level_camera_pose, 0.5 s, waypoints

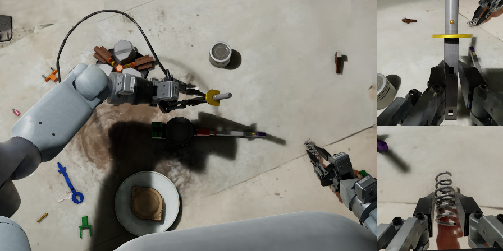R 341 1189 178, -37 63 69, 89 1 47, 25. L 42 1068 292, 92 39 0, -5 11 -99, 15. Camera 1204, 0 98 20, 100 0 0
R585797295463563569589501547025 L510767323592539500495511401015

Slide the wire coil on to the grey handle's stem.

R582781295463561570585491553000 L511767323592539500495511401000
